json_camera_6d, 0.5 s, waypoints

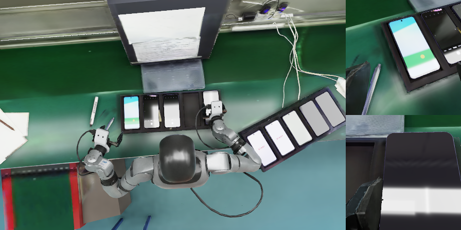R 191 -55 1240, -9 -71 70, 99 -11 2, 75. L -260 67 1096, 29 -67 69, 95 30 -11, 80. Camera 1257, 0 -15 -99
{"right": {"position": [0.191, -0.055, 1.240], "rotation": [-0.063, -0.698, -0.713, 0.994, -0.105, 0.015], "gripper": 0.075}, "left": {"position": [-0.260, 0.067, 1.096], "rotation": [0.132, -0.684, -0.717, 0.949, 0.296, -0.108], "gripper": 0.080}}

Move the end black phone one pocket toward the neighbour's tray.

{"right": {"position": [0.190, -0.049, 1.253], "rotation": [-0.054, -0.713, -0.699, 0.996, -0.090, 0.014], "gripper": 0.062}, "left": {"position": [-0.260, 0.067, 1.096], "rotation": [0.132, -0.684, -0.717, 0.949, 0.296, -0.108], "gripper": 0.080}}
